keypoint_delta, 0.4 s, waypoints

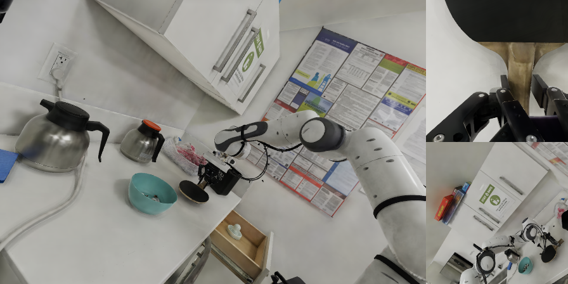R 151 342 1021, 1 100 1, -96 1 27, 32. Camera 384, 8 12 99, 84 -53 0

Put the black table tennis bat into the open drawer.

R670467517466501503530500491
